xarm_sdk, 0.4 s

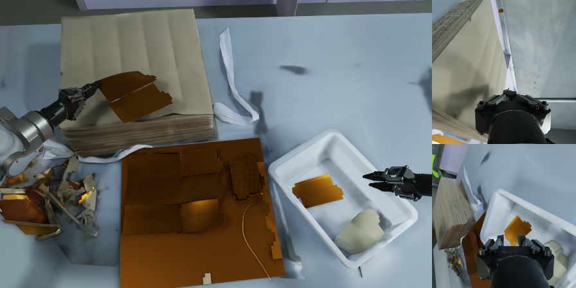R 531 -383 149, 36 60 -72, -28 -66 -70, 31. L 713 328 228, 86 -47 -21, 14 -17 98, 2. Camera 97 -35 1027, 50 4 -87, 8 -100 0
right.set_servo_cartesian([531.2, -383.3, 148.9, -135.8, -4.1, -26.9])
right.set_gripper_position(260)
left.set_servo_cartesian([713.1, 328.1, 227.6, 101.9, -4.4, 60.7])
left.set_gripper_position(15)

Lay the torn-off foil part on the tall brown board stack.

right.set_servo_cartesian([531.1, -383.3, 148.7, -135.8, -4.1, -26.9])
right.set_gripper_position(268)
left.set_servo_cartesian([762.2, 342.9, 223.2, 103.4, -4.7, 64.0])
left.set_gripper_position(0)
